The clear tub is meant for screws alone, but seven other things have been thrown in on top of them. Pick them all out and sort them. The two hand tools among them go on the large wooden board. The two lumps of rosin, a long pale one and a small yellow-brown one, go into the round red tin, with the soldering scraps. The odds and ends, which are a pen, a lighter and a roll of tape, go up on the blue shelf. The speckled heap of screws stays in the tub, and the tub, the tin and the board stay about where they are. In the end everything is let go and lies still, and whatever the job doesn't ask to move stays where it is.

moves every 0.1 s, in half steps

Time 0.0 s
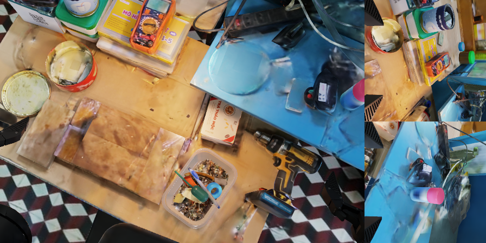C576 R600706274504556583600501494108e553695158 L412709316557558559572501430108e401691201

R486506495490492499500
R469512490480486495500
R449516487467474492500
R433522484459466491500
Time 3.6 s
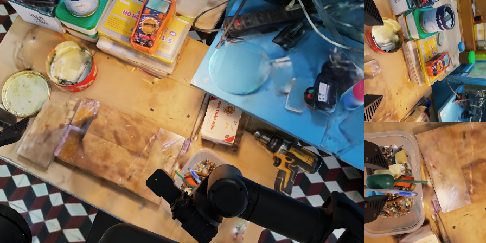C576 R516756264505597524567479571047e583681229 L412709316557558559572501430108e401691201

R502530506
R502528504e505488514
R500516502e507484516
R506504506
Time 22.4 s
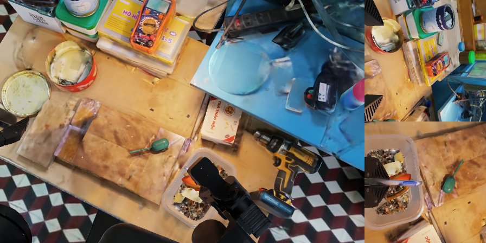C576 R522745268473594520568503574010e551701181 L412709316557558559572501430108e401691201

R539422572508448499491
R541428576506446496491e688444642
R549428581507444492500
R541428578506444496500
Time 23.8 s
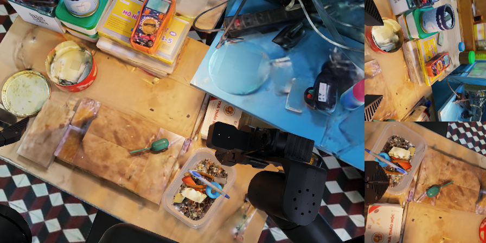C576 R529728285465594505519502598001e586689208 L412709316557558559572501430108e401691201

R520520469500516498508
R530538438500528498514
R541550419500538496509e532490410
R540552411498538496516e530486408
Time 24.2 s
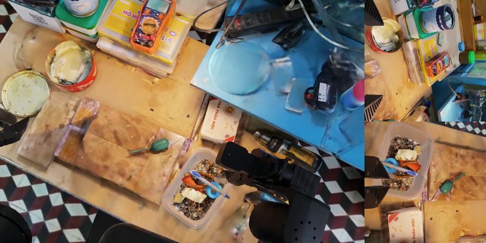C576 R537735274470594514540500592014e589689195 L412709316557558559572501430108e401691201

R541548413498532494512
R526536436498522496512
R515524455496516500507
R507510482498508500500
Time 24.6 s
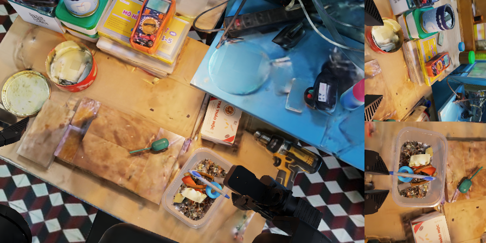C576 R542741264474595517553500585027e590688183 L412709316557558559572501430108e401691201

R501504492
hold
hold
hold
R524494496500496498507 L514504495498510506500
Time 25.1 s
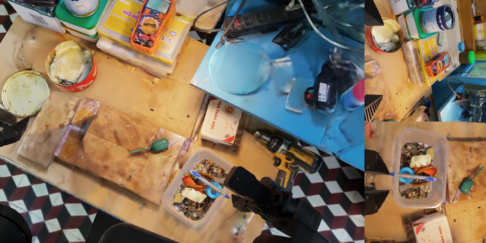C576 R542741263474595516553500585028e591687182 L412709316557558558571501430108e400691201

R546488491500492498507 L527508490497518514500
R581480487500486496518 L547514483494532524500
R605474483498482494515 L561518478490542529500e423452519
R617472484497482490522 L569520476490546533500e416448533
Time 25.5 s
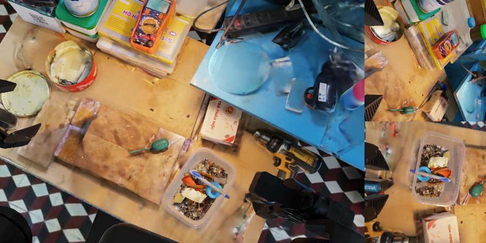C576 R557737260475596512542500591045e598679174 L421712313557570543552509415108e389685205

R613476483497484490515 L568524472490546533500
R581484487498488494514 L572524471490548533500
R556490490498494496508 L570524471490548533500
R524498492e516474493 L574524469490548533500
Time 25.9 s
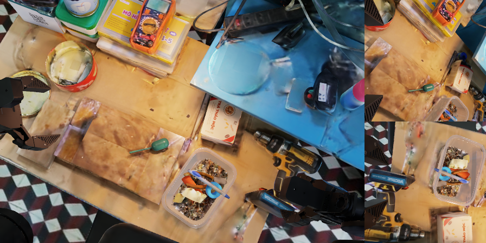C576 R571734258477597509535500594061e603670169 L434716308548585520520512403108e375675220

R510500497e514480499 L576526469490546533500
R504500498 L586528466490548531492
L594530466492550531492
L608534463494550526482
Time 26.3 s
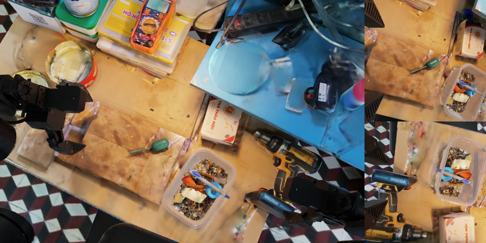C576 R572734258477597508535500594062e605668169 L449721303534594503489507401104e368664245

L614538461494548524485
L618544458495542520473e595544642
L590536470499532516479e585550601
L616542463499538516486e613566603
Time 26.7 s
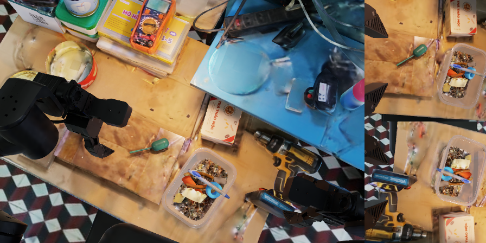C576 R572734258477597508535500594062e605668169 L467728297524597493467502406076e380667268

L636548457501538512475e630572594
L649554450500536506480e639570581
L641552451500532504467e632556560
L618548460500526502476
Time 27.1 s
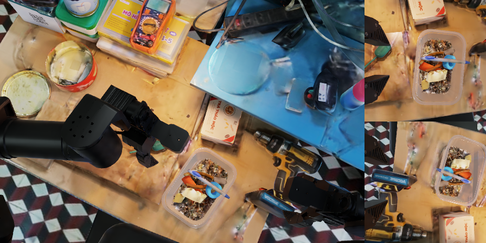C576 R572734258477597508535500594062e605668169 L494737288519598489447501415047e403679281

L583536475500518502477
L557526482500512502486
L528512494500506500492
L508504497
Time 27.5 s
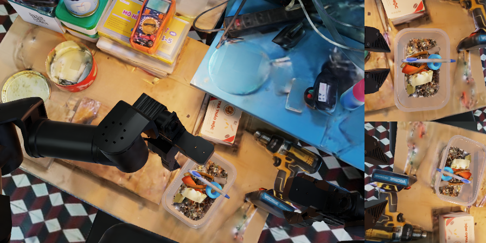C576 R572734258477597508535500594062e605668169 L504742285517598488441500420029e414683283

Le499492508
Le501492508
hold
hold
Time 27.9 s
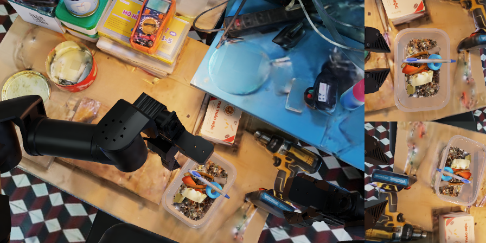C576 R572734258477597508535500594062e605668169 L504742285517598487441500419029e414682284

hold
L519508489
L537516476
L554524460500498500500
L557528456
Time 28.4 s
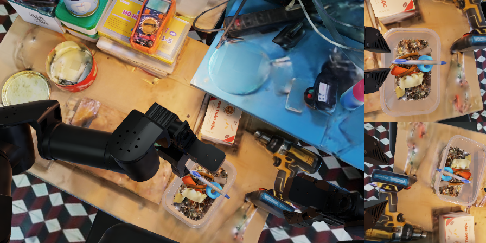C576 R572734258477597508535500594062e605668169 L512745280518598488442501419029e421685283

L549538459
L538548469
L523560480
L513564485
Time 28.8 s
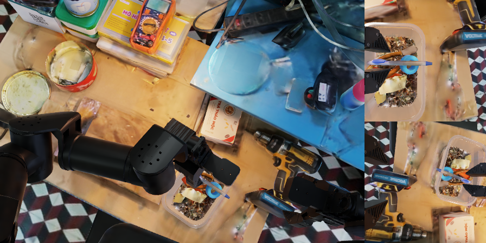C576 R572734258477597508535500594062e605668169 L519755275518598489442501419029e429690280

L505554490
L505540492
L506532494
L504530494
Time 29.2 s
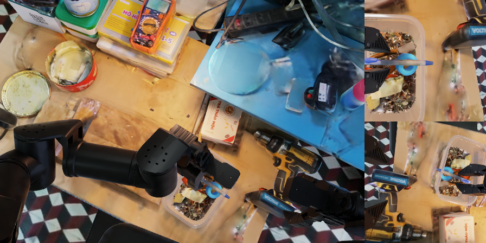C576 R572734258477597508535500594062e605668169 L520763274518598489442501419029e430692276

L502518494
L502506496
hold
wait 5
L500500500500500500494
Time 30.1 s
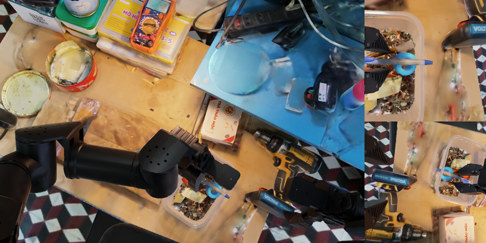C576 R572734258477597508535500594062e605668169 L520764274517598488442501419028e430693276

L500500500500500500494
L500500500500500500488
L500500500500500500488
L500500500500500500488
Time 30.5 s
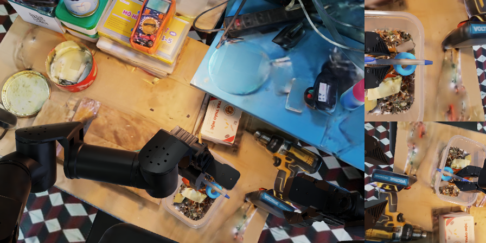C576 R572734258477597508535500594062e605668169 L520764274517598488442501419017e430693276

L500500500500500500490
L500500500500500500492
L500500500500500502494
L500500500500500502495
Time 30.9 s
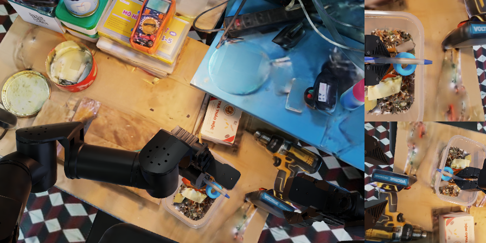C576 R572734258477597508535500594062e605668169 L521764274517598488442500419010e430693276

L500500500500500500495
L498500500500500500504
L498488500
L498476500
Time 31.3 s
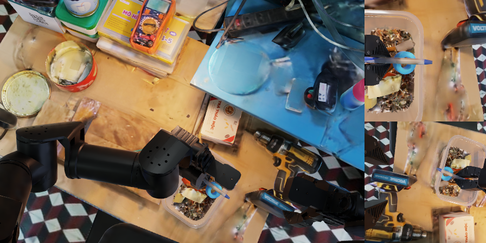C576 R572734258477597508535500594062e605668169 L520763273517598487442499418010e430692276

L500454504
L503440508
L505430512
L503426512
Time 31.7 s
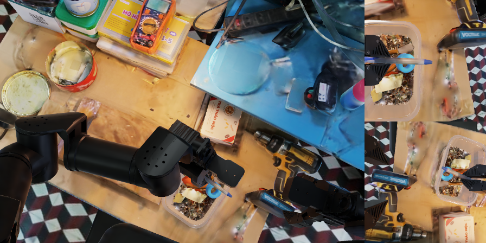C576 R572734258477597508535500594062e605668169 L520751274517598487442499418010e432688281

L506422524506504502500
L508420534506506504500
L515422553508508505500
L518426565510510507500
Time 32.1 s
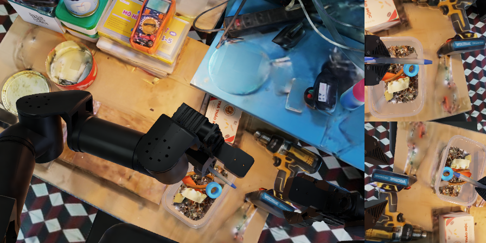C576 R572734258477597508535500594062e605668169 L522736281512599490438499421010e437679290

L519428575513512509500
L519430575513512511500e538408556
L519432577513510511500e535402552
L519428585517510511500
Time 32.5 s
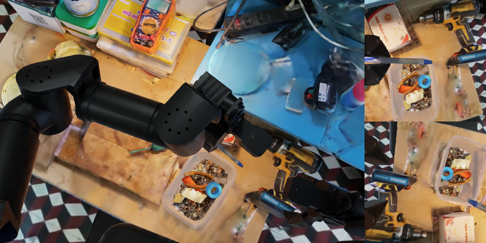C576 R572734258477597508535500594062e605668169 L526723294504600496432500427010e444664300

L512444567511508509500
L509458550508506505500
L504478526e507458514
L503490510e503470510
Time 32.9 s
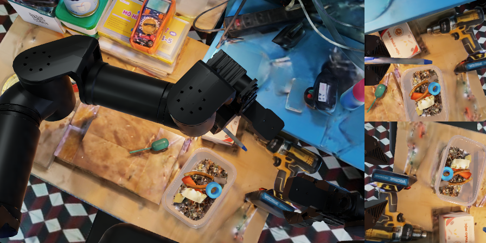C576 R572734258477597508535500594062e605668169 L527716302501600499429500429010e447655303

L498496506
hold
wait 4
L508500526500498500500
L517500549500496500500
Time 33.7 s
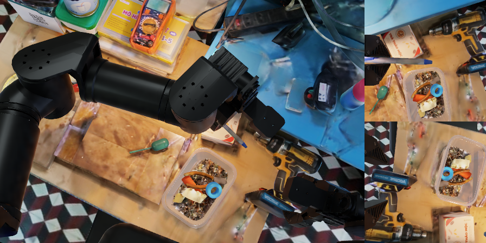C576 R572734258477597508535500594062e605668169 L528716305500600501430501429010e448653303

L531498584500490500500
L539498604500486500500e542466499
L540500618500484500500e554462497
L538500624502486500500
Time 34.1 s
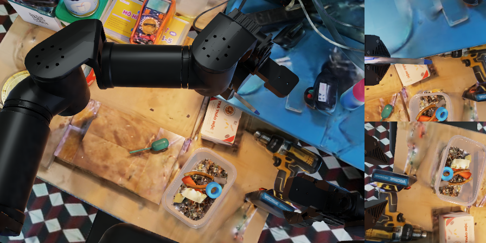C576 R572734258477597508535500594062e605668169 L536716325500600501435501424010e456649303

L523528581500490500500
L511548539500492500500
L502552506
L500544496
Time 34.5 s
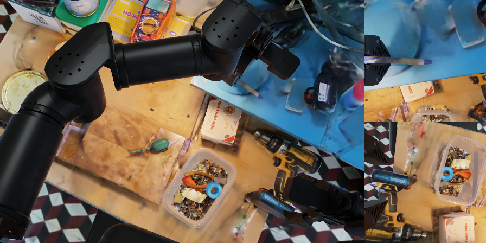C576 R572734258477597508535500594062e605668169 L538723334501600501438501421010e462650300

L500524496
L500512496
L502504498498502500514
L502502498498502500514
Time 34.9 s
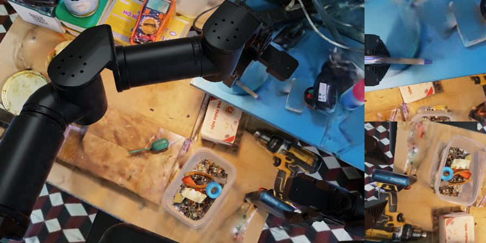C576 R572734258477597508535500594062e605668169 L538725334500600501438501422015e463651300

L500502496498500500511
L502502496500500500505
L502502496
hold
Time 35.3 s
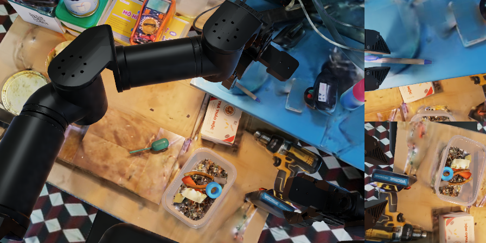C576 R572734258477597508535500594062e605668169 L538725333500600501438501422023e463651300

hold
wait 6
L500468500
L500438500
L474440466498496496500
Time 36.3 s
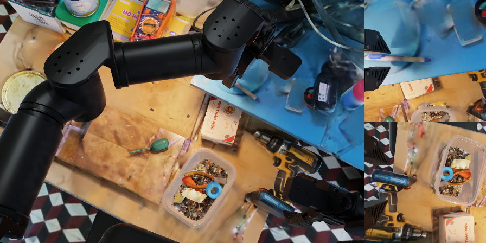C576 R572734258477597508535500594062e605668169 L537719332500600500439500421023e460650301

L447464425496494494500
L427500392496496494500
L428518378495496492500
L424534379493496492500e412534500
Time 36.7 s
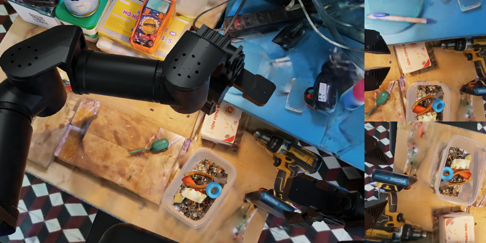C576 R572734258477597508535500594062e605668169 L525718315504600498443501418023e443653304

L424542381493496492500e419538491
L425556389494496494512
L429570388494496494512
L431576394494494496518
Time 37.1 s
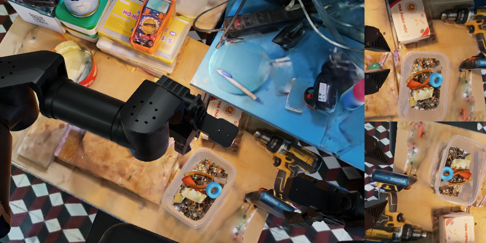C576 R572734258477597508535500594062e605668169 L509731292510599496448502415033e427664300

L433576396494496496513
L449558419494498496512
L462542440494498498507
L482520475
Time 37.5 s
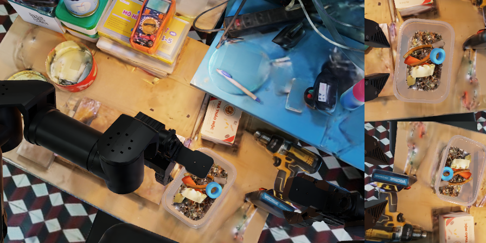C576 R572734258477597508535500594062e605668169 L500741278512599493450500414046e418673293

L493506490
hold
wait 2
L515508481506496494500
L529516460511490489500
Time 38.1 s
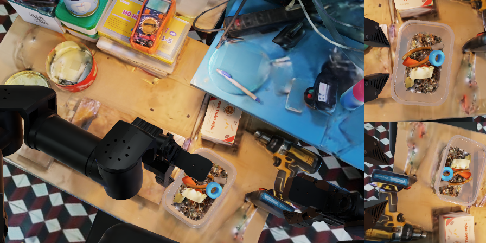C576 R572734258477597508535500594062e605668169 L502742277516599497452505413047e418677289

L537526425511490485500
L540538409513484483500e520636346
L540556403513486485500e516624337
L540568407511486485500e509606335
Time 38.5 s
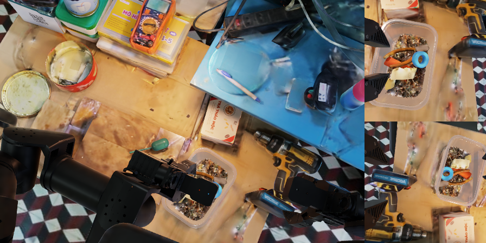C576 R572734258477597508535500594062e605668169 L510747269526596509459519411047e421693272

L526582434504490494500e497572360
L512580469
L510558507
L510546503
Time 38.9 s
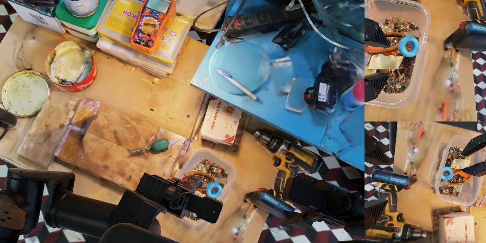C576 R572734258477597508535500594062e605668169 L514760263527596510462520410047e420702254

L508538503e501512454
L506532502e501512454
L500522498
L498508500
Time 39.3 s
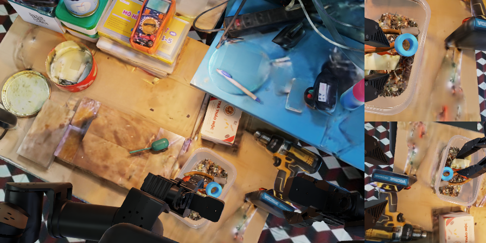C576 R572734258477597508535500594062e605668169 L515765263527596510462520410047e421704248

hold
hold
hold
L500502498498502500460
L500502498498502500460
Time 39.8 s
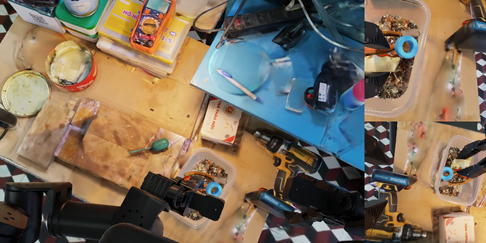C576 R572734258477597508535500594062e605668169 L515765264528596510462521410040e421704248

L498504494498500502462
L495506492498500502465
L495506492498502502465
L495506492498502502465
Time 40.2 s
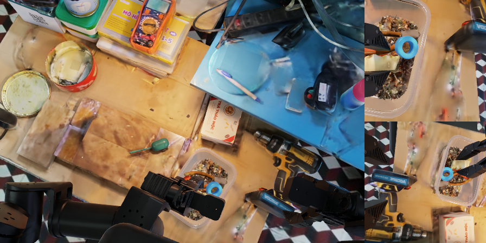C576 R572734258477597508535500594062e605668169 L515765265528596510462521410036e421704248

L491490491
L489472491
L492442493498500500468
L500416502502500498473e511498513
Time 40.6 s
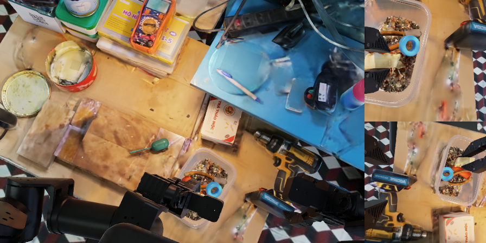C576 R572734258477597508535500594062e605668169 L513757263526596509462519409028e421703252

L497404512500502498473e513498513
L491404519496500500473
L474424566492500503490
L456444601486498507490e477414674
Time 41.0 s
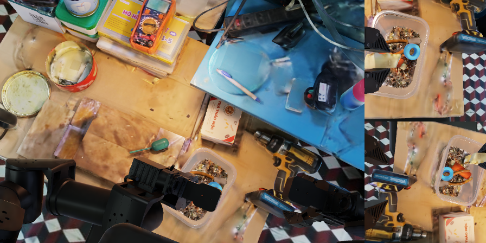C576 R572734258477597508535500594062e605668169 L509742267525597500461510409028e421699262

L443450640491500511490e458418627
L450452631488498507490
L466468594492498505490
L478478570496496502490
